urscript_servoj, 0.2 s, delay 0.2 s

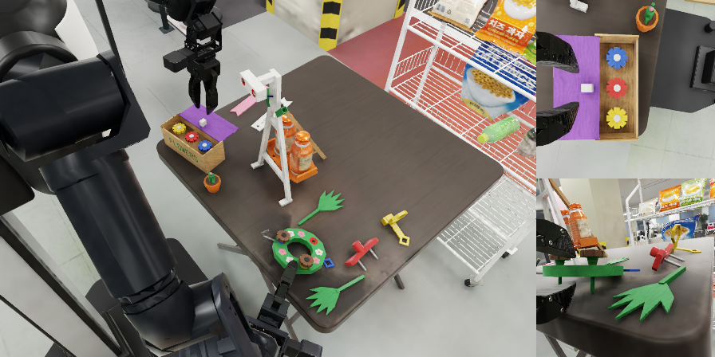R joints 3 -44 54 -48 -129 20 59, 300 -316 -117, 84 49 -24, -28 0 -96, 35. L joints -70 38 -99 -66 -25 -45 -59, 404 214 -23, -17 -3 -99, -17 99 0, 45. Camera -38 -644 820, 39 49 -78, 78 -63 0
servoj([0.0454, -0.7656, 0.9400, -0.8392, -2.2563, 0.3491, 1.0351]) # right
rq_move(160) # right
servoj([-1.2283, 0.6700, -1.7349, -1.1584, -0.4372, -0.7804, -1.0375]) # left
rq_move(132) # left

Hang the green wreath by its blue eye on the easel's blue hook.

servoj([0.0063, -0.7380, 0.9502, -0.7931, -2.2435, 0.3686, 1.0314]) # right
rq_move(255) # right
rq_move(130) # left
